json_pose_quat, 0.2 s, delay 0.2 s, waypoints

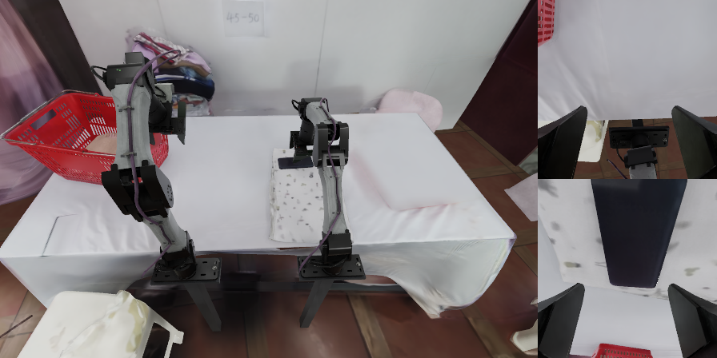R 487 -156 66, 8 3 -100, -99 -7 -8, 86. L 275 271 314, 48 -2 -87, -1 -100 1, 87. Camera -338 -4 799, 68 -4 -74, -3 -100 2
{"right": {"position": [0.487, -0.156, 0.066], "rotation": [0.037, -0.730, 0.682, -0.017], "gripper": 0.086}, "left": {"position": [0.275, 0.271, 0.314], "rotation": [0.008, 0.968, -0.002, 0.250], "gripper": 0.087}}

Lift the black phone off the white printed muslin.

{"right": {"position": [0.485, -0.162, 0.045], "rotation": [0.025, -0.730, 0.683, -0.011], "gripper": 0.087}}
